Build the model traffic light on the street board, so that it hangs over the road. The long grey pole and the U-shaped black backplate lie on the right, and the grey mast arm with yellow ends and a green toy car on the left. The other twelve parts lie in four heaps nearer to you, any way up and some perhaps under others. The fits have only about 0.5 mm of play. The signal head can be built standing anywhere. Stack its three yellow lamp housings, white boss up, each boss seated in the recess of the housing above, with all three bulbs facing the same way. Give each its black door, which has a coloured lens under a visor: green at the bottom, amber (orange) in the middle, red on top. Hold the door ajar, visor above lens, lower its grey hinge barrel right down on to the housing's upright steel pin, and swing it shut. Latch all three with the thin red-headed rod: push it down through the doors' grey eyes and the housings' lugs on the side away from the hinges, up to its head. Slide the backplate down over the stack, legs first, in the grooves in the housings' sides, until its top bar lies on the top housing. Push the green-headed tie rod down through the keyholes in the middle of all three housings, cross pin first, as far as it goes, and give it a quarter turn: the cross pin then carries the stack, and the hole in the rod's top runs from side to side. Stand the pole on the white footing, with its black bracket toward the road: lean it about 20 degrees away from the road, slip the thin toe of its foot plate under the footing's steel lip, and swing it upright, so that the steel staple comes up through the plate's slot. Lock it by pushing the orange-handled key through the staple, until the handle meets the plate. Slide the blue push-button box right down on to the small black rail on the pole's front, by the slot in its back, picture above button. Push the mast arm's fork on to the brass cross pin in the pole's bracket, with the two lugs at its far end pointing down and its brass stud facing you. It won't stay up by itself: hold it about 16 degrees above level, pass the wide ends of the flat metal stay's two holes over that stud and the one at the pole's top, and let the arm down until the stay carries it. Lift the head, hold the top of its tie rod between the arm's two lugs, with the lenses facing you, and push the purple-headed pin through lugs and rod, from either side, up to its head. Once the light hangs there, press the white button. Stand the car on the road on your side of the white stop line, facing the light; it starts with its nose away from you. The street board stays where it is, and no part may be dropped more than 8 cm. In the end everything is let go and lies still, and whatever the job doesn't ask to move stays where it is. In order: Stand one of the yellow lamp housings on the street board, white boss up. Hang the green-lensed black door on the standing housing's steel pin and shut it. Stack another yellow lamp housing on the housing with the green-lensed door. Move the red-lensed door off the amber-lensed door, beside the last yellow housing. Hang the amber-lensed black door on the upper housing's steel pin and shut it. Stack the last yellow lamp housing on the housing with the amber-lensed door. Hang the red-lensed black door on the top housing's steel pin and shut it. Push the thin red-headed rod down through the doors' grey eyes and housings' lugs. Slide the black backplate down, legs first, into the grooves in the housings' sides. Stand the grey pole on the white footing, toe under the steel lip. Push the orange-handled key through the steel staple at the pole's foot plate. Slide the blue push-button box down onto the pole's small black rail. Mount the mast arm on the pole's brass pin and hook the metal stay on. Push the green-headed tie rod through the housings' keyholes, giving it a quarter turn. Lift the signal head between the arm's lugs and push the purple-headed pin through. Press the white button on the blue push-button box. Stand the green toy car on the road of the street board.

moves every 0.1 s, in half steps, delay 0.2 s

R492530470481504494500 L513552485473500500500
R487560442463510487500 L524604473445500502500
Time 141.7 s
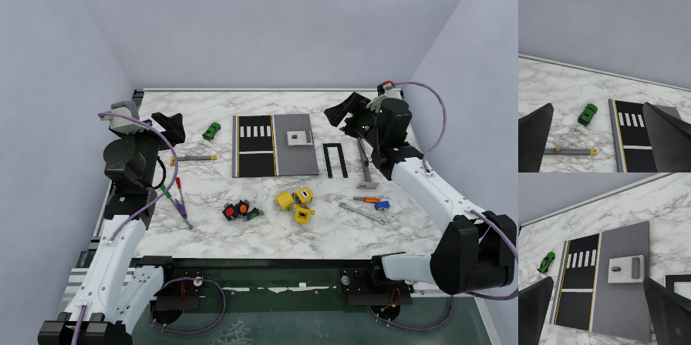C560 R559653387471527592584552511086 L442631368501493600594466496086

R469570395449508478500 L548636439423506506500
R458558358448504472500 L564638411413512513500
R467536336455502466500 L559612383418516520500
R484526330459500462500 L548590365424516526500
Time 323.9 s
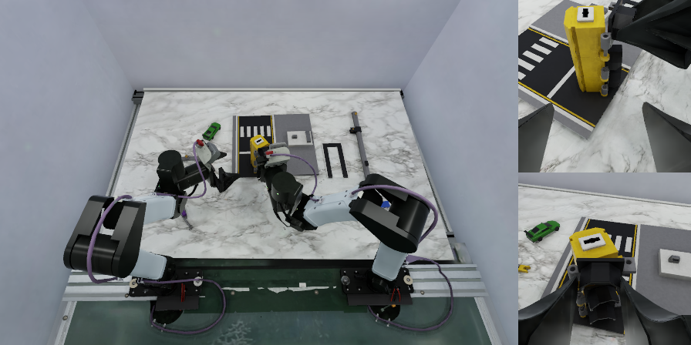C560 R506675367478501598598498522038 L483679360583512554555497417085

R501514502
hold
hold
hold
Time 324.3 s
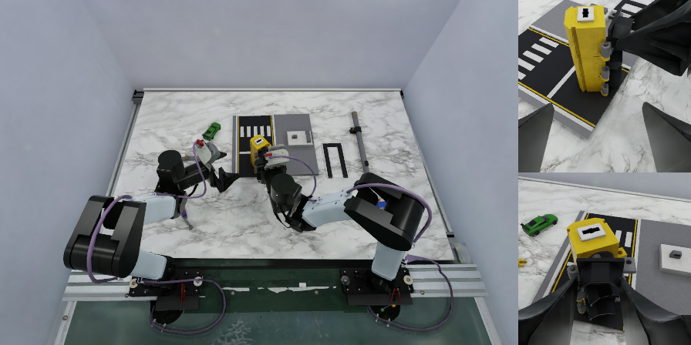C560 R506678367478502598597497522038 L483679360583512554555497417085

hold
R496496500501494502490
R490496498500486500490
R488494499499480498490
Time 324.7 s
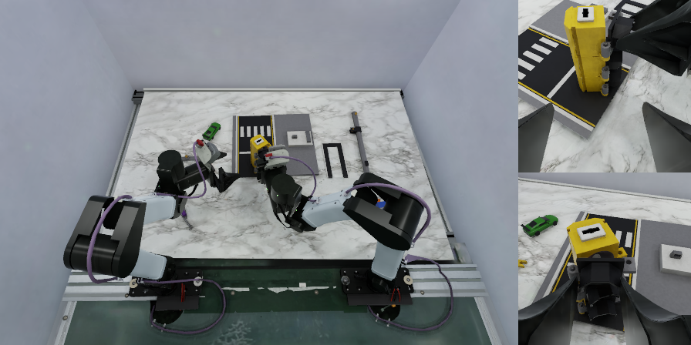C560 R506678367478502598597497522038 L483679360583512554555497417085

R488494499501474497490
R490494498501472497490
R492494497501470497490
R494494496500470496490
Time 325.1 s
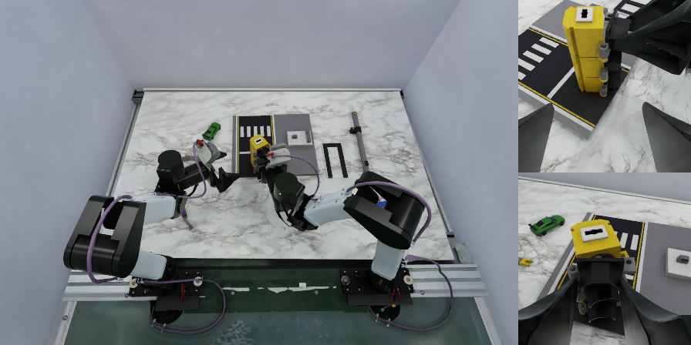C560 R506679368470501595595498530038 L483679360583512554555497417085

R494494496499470494490
R494494496499470494490
R493494495499470494490
R492496493499470494490
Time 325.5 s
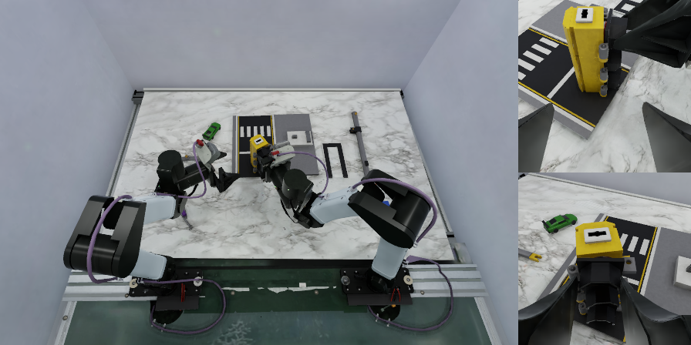C560 R506679369458501591591498542038 L483679360583512554555497417085

R492496493500472496490
R494496492500474496490
R495496494500474496490
R500496496499482494490
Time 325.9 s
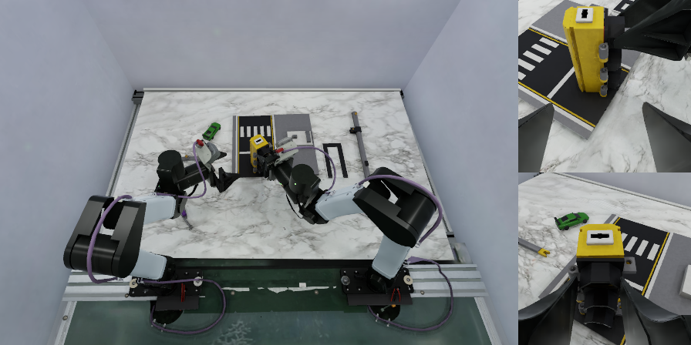C560 R506679369448501585585499552038 L483679360583512554555497417085

R506496499499488494490
R503496496499492494490
R503496496499494494490
R502496495499496494490
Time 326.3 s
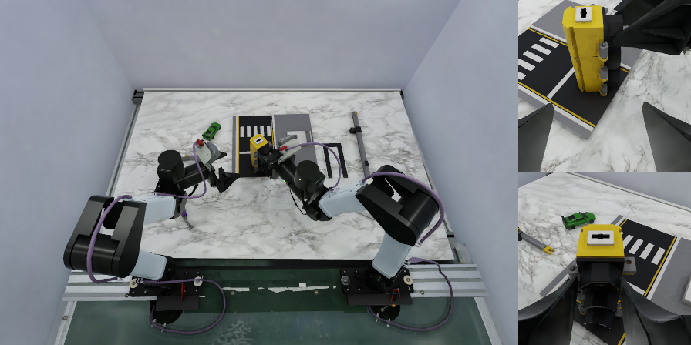C560 R506679370443501582582499557038 L483679360583512554555497417085

R502496495499498494490
R502496495
R502496495
R502496495
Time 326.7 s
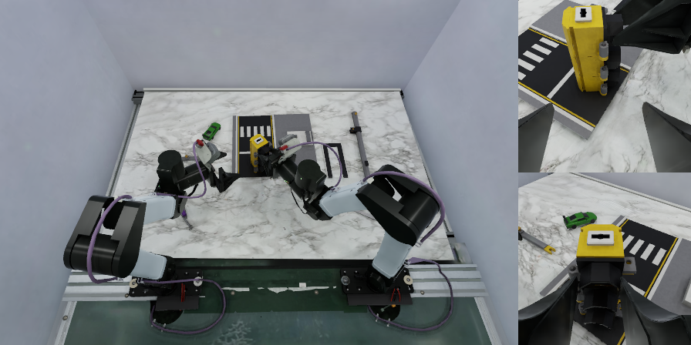C560 R506679370442501582582498558038 L483679360583512554555497417085

R501498497
R501498497
hold
hold
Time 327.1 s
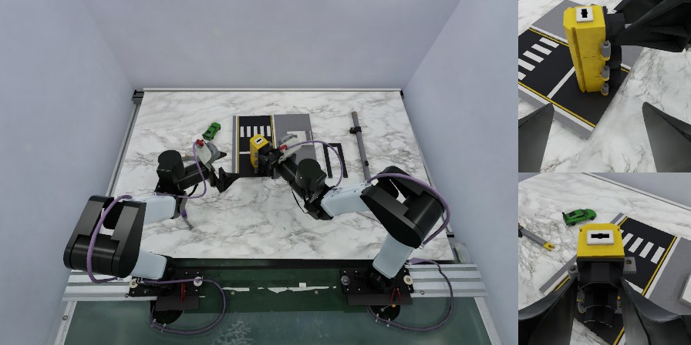C560 R507678370442503581581497558038 L483679360583512554555497417085

R500498500501500502518 L485532492473490504460
R501496502500500500518 L468564484444478507460
R501494502500500500517 L447576477423464511471
R499484503 L433572472410456512500
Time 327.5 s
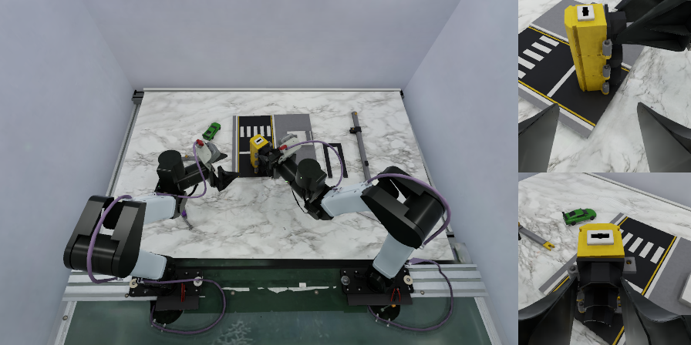C560 R507679369442504581581496558052 L482681360581517556558492419047

R497474504505500506500 L424558468409450515500
R497466504506500508500 L421552465409448518500
R509462487503500507500 L415550459407446519500
R522460467503502505500 L413550453406444521500
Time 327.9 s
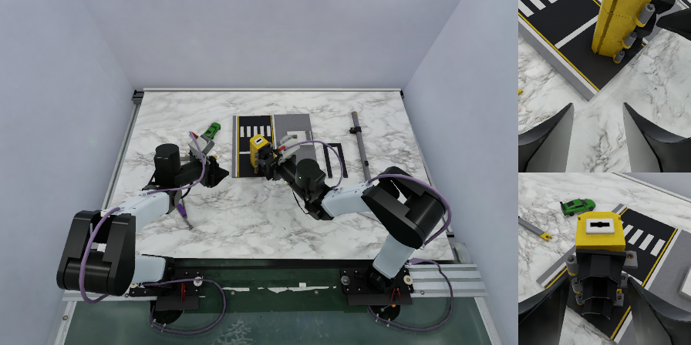C560 R508681369442507581581495559054 L472686361566541563575472440046

R543462437502500508500 L411544450407444523500
R553468417503498510500 L412540447406446526500
R543516424495498507531 L411540445404446527500
R523556438488496503531 L409540442403446529500
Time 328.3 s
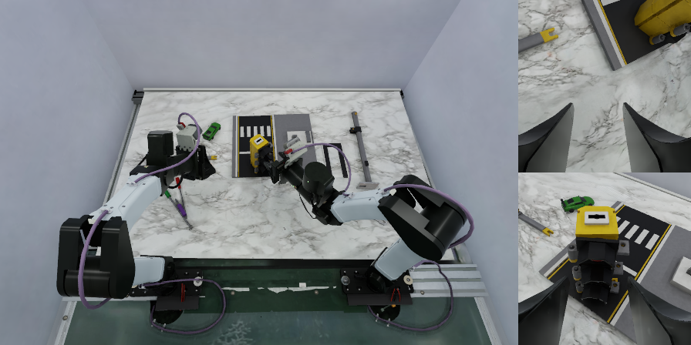C560 R515678361442508581581495558054 L460687362544568558590464474046

R482588482484496499523 L410532439402448532500
R454602516481496498500 L411526436403450534500
R432590544485498501500 L412518438403454534500
R417558563490500507500 L412512438406456535500
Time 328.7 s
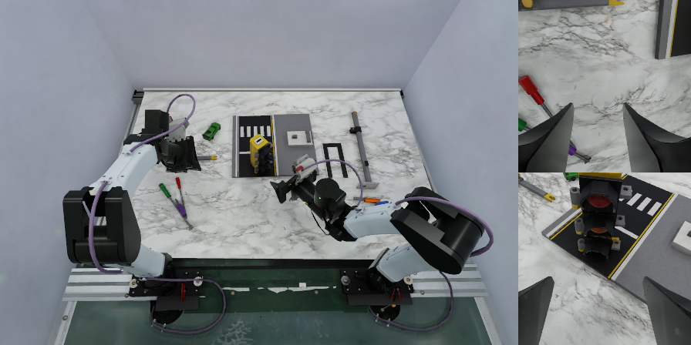C560 R520693354442521579580493560085 L446690363521591535596474510046

R415498572504500518500 L421514456417464531500
R422468569509500522500 L430514474430470530500
R445462547508500521500 L455532480451480517500
R461468530507500519500 L477550480466488508500
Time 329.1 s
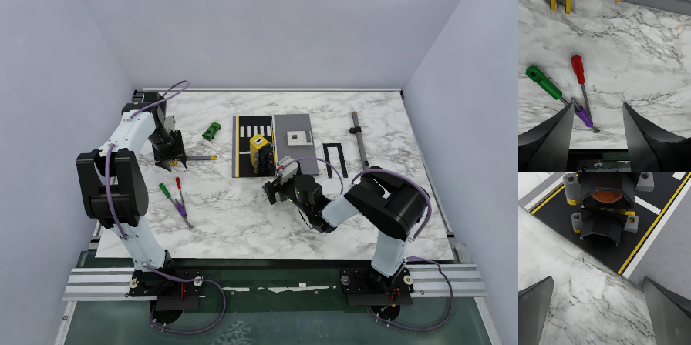C560 R512704362444528578579493560085 L434693366503600506594496533046

R472478516503500516500 L493538468477494502500
R475484512503500514500 L501520466482496500500
R476482514503500514500 L504510467485498501500
R476482514503500514500 L503506465485498501500
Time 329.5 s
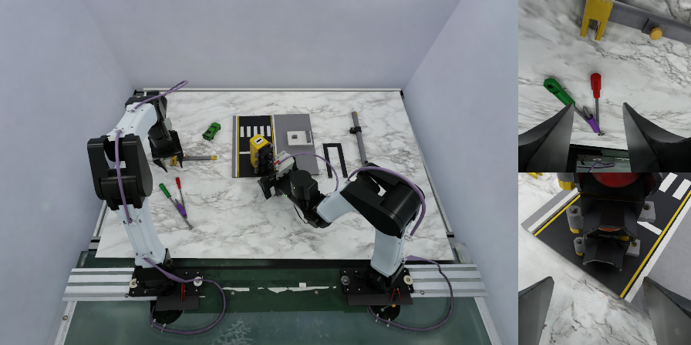C560 R510702364443526578580494560085 L430698368499600498593501537046

R477482513502500513500 L503506465484498499500
R483482511503500512500 L503506465484498499500
R489486505503500507500 L505508469487498500500
R495492503 L504506471488498499500
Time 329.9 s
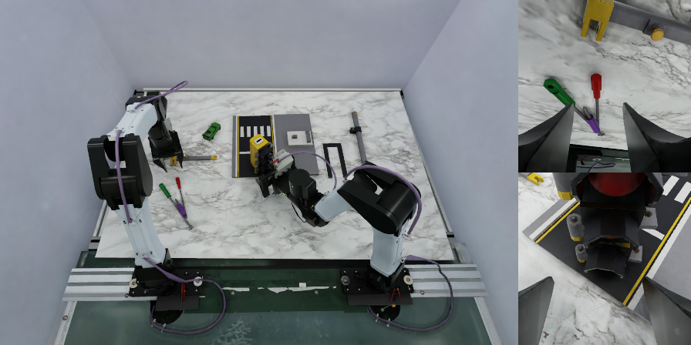C560 R508701365443523579580497560085 L430698368499600498593502538046

L503504479491500500500
L502500490
hold
hold
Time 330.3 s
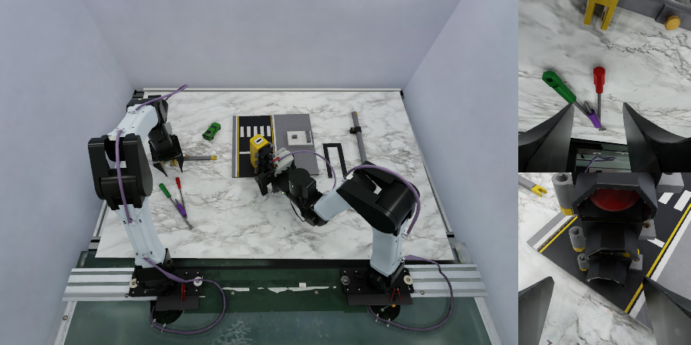C560 R507700366442521579580498559085 L431699364499600492592504538046

hold
hold
L500516518512502503489
L499532534525504506489
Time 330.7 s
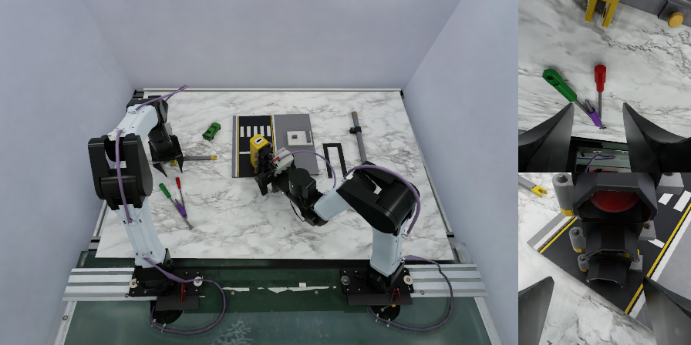C560 R507700366442521579580498559085 L431699364499600492592504538046

L499548530528506507492
L500548527529506506500
L502532521524506504500
L504518518517504503500
